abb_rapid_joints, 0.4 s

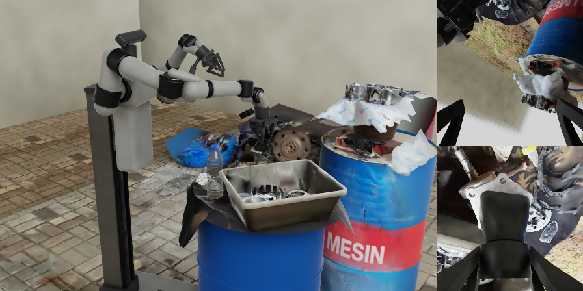R joints -74 9 -66 -70 -19 -10 -76, 515 91 200, 12 7 -99, 45 88 12, 42. L joints 45 70 125 -141 29 -37 -88, 278 253 415, 77 -3 -64, -33 84 -43, 89. Camera 961 -1651 823, -32 88 -34, 94 34 0
T_ROB_R: MoveAbsJ [-74.5,8.7,-65.5,-70.2,-19.4,-10.3,-76.2], vmax, fine, tool0;
T_ROB_R: g_MoveTo 42.2;
T_ROB_L: MoveAbsJ [44.8,69.6,125.4,-141.2,29.2,-37.2,-87.8], vmax, fine, tool0;
T_ROB_L: g_MoveTo 88.5;

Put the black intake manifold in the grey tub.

T_ROB_R: MoveAbsJ [-76.0,20.8,-64.6,-70.0,-15.4,-7.2,-76.8], vmax, fine, tool0;
T_ROB_R: g_MoveTo 0.0;
